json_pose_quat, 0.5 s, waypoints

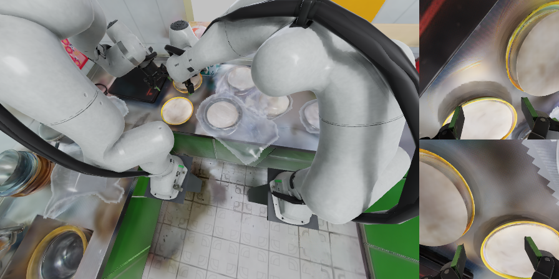R 461 291 306, 4 17 -98, -80 -58 -13, 88. L 476 435 306, 5 -25 -97, 67 -71 21, 86. Camera -91 10 924, 37 14 -92, 16 -98 -9
{"right": {"position": [0.461, 0.291, 0.306], "rotation": [0.086, -0.888, 0.451, 0.020], "gripper": 0.088}, "left": {"position": [0.476, 0.435, 0.306], "rotation": [0.125, 0.924, 0.361, -0.022], "gripper": 0.086}}

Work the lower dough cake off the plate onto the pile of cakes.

{"right": {"position": [0.385, 0.304, 0.286], "rotation": [0.114, -0.988, 0.102, 0.011]}, "left": {"position": [0.379, 0.451, 0.289], "rotation": [0.200, 0.971, 0.130, 0.001], "gripper": 0.024}}
